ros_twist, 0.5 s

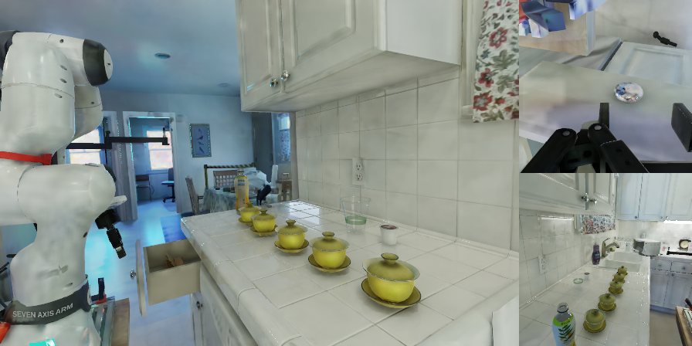R 110 379 -64, 26 -32 -91, 2 95 -33, 56. Camera 149 -623 280, 47 88 -9, 88 -47 -5

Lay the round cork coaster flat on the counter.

twist: {linear: {x: 0.097, y: -0.004, z: 0.096}, angular: {x: 0.01, y: 0.19, z: -0.08}}
gripper: {position: 0.056}
